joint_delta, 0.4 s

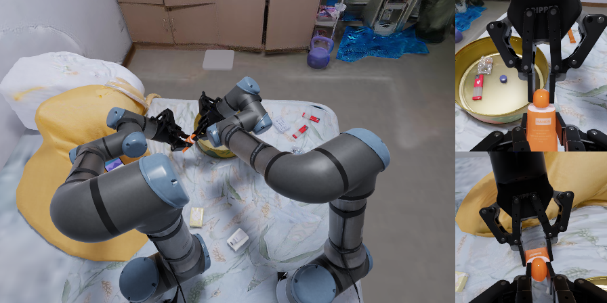R joints -58 -115 -96 -44 132 -59, 537 144 187, -19 67 -72, 98 16 -11, 23. L joints -61 -97 -119 -65 46 -254, 528 176 164, 21 -68 -71, -96 -29 0, 39. Camera -101 -11 1077, 54 2 -84, 4 -100 0

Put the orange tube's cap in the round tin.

R484516514455503176478 L500500500500499500461
